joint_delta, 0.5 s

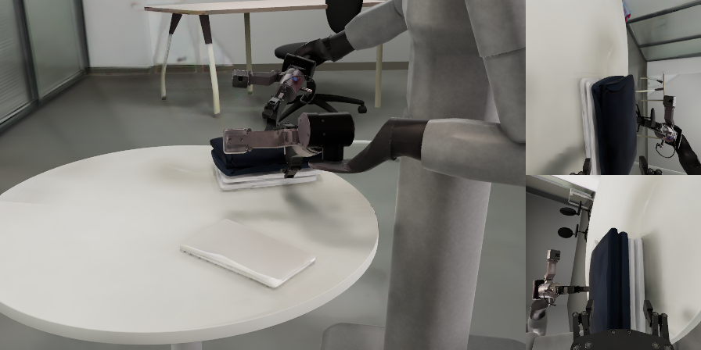R joints 19 50 -34 -49 55 46 78, 380 -281 85, 19 92 -35, 17 -38 -91, 71. L joints 20 7 18 -109 -84 46 21, 304 -56 102, 40 -80 -46, 15 -43 89, 71. Camera 136 1137 545, 16 -91 -38, -98 -18 0

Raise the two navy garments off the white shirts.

R628517205573689424518500 L478521512536455486481500
